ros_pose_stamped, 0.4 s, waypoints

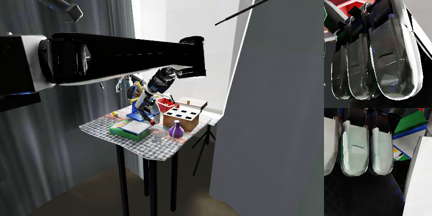R 413 -71 40, -50 -23 -83, -9 -94 32, 16, tips 52 94 64, 58 55 70, 21 78 1, 33 77 -15, 45 76 -30. L 542 152 89, -26 -79 -56, 96 -17 -21, 12, tips 29 -98 67, 31 -62 74, 12 -85 1, 27 -83 -11, 43 -81 -24. Camera -200 -564 416, 75 55 -37, 59 -81 0
right_pose: {position: {x: 0.4134, y: -0.0708, z: 0.0395}, orientation: {x: 0.954, y: -0.087, z: -0.248, w: 0.146}}
right_gripper: {position: 0.0161}
right_thumb: {thumb_x: 0.0524, thumb_y: 0.0943, thumb_z: 0.0643}
right_index: {index_x: 0.0576, index_y: 0.0554, index_z: 0.0703}
right_middle: {middle_x: 0.0214, middle_y: 0.0784, middle_z: 0.0013}
right_ring: {ring_x: 0.0331, ring_y: 0.0766, ring_z: -0.0146}
right_little: {little_x: 0.0455, little_y: 0.0760, little_z: -0.0303}
left_pose: {position: {x: 0.5425, y: 0.1516, z: 0.0891}, orientation: {x: 0.644, y: 0.603, z: -0.413, w: 0.224}}
left_gripper: {position: 0.0123}
left_thumb: {thumb_x: 0.0285, thumb_y: -0.0984, thumb_z: 0.0671}
left_index: {index_x: 0.0307, index_y: -0.0616, index_z: 0.0738}
left_middle: {middle_x: 0.0117, middle_y: -0.0848, middle_z: 0.0012}
left_ring: {ring_x: 0.0275, ring_y: -0.0831, ring_z: -0.0113}
left_little: {little_x: 0.0434, little_y: -0.0813, little_z: -0.0238}

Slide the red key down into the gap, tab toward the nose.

right_pose: {position: {x: 0.4088, y: -0.0709, z: 0.0629}, orientation: {x: 0.953, y: -0.089, z: -0.251, w: 0.142}}
right_gripper: {position: 0.0000}
right_thumb: {thumb_x: 0.0524, thumb_y: 0.0944, thumb_z: 0.0643}
right_index: {index_x: 0.0576, index_y: 0.0551, index_z: 0.0704}
left_pose: {position: {x: 0.5426, y: 0.1516, z: 0.0891}, orientation: {x: 0.644, y: 0.603, z: -0.413, w: 0.225}}
left_gripper: {position: 0.0000}
left_thumb: {thumb_x: 0.0284, thumb_y: -0.0988, thumb_z: 0.0672}
left_index: {index_x: 0.0307, index_y: -0.0624, index_z: 0.0735}
left_little: {little_x: 0.0433, little_y: -0.0812, little_z: -0.0238}
